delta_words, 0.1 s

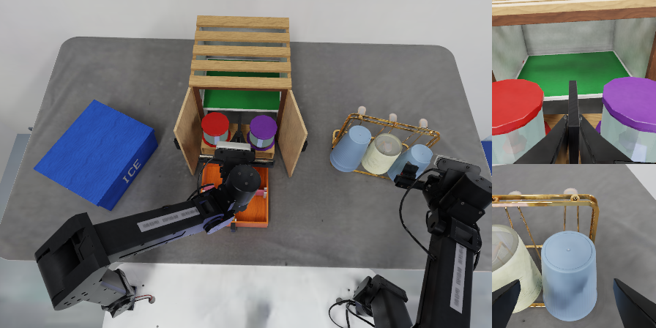R 439 693 290, 20 57 80, 97 2 -26, 77. L -14 662 363, 4 22 98, 100 5 -5, 8. Camera 855, 1 92 40, 100 -1 0

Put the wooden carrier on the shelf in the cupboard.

R right 0 close 1 L up 17 away 1 tipaway 2 ccw 1 tipright 3 close 8
